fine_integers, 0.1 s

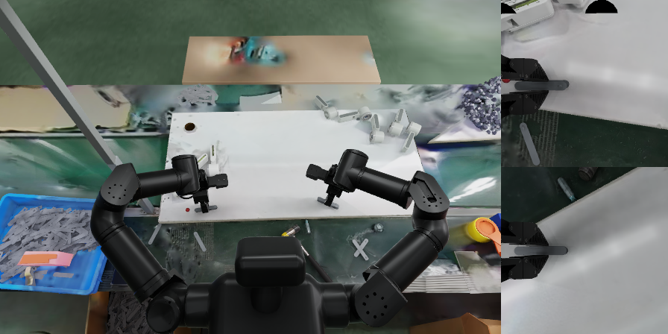R 446 -301 29, 0 0 -100, 90 -44 0, 15. L 428 220 28, 0 0 -100, -99 -15 0, 15. Camera -98 33 1222, 52 0 -86, -2 -100 -1
44583,-30062,2913,26673,16569,66,1504,42820,21969,2850,23822,-20479,60,1487

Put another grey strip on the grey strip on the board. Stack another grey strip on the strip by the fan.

44595,-30174,2111,26662,16622,-21,0,43136,21963,2110,23815,-20504,63,0
